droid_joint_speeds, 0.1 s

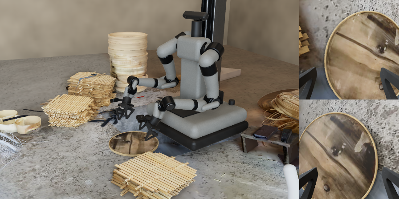R joints 32 22 22 -136 24 75 -24, 399 -240 128, 49 37 -79, 6 -92 -39, 90. L joints 26 7 -17 -128 19 72 10, 420 16 125, 43 -38 -82, -21 -92 32, 90. Torso joints 11. Base. Camera 1315 1312 908, -55 -76 -34, -81 59 0

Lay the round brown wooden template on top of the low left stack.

[0.07, 0.08, -0.18, 0.60, -0.20, -0.58, -0.07, 0.01, 0.16, -0.18, 0.00, 0.57, -0.60, -0.50, -0.49, 0.01, 0.000, 0.000, 0.000, 0.00]
